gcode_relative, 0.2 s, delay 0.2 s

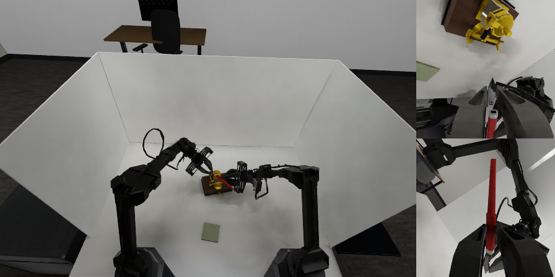R 324 -25 233, -32 90 30, 55 -8 83, 13. L 386 32 202, -14 -60 -79, 65 -66 38, 10. Camera -114 69 943, 70 -3 -72, -1 -100 3

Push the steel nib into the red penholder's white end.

T1 G91 G1 X0.0 Y0.0 Z0.0 A0.0 B0.0 C0.0 S0.4
T2 G91 G1 X-0.2 Y-3.5 Z4.0 A0.0 B-0.3 C-0.7 S0.0
